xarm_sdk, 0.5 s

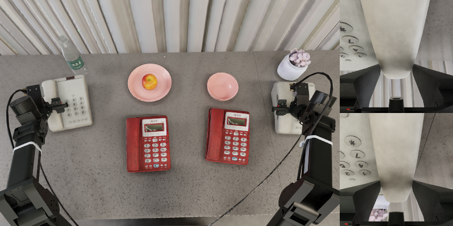R 562 -443 74, 67 2 -75, -2 100 1, 52. L 528 489 74, 75 21 -62, -27 96 0, 52. Camera 152 5 892, 39 1 -92, 4 -100 1
right.set_servo_cartesian([562.3, -443.3, 73.5, 179.2, 41.8, -179.6])
right.set_gripper_position(525)
left.set_servo_cartesian([528.4, 488.8, 74.0, 179.9, 51.4, -164.6])
left.set_gripper_position(527)

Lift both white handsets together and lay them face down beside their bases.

right.set_servo_cartesian([561.6, -424.0, 107.5, 179.5, 38.7, -179.6])
right.set_gripper_position(106)
left.set_servo_cartesian([523.6, 506.0, 109.9, 179.8, 48.6, -164.7])
left.set_gripper_position(109)
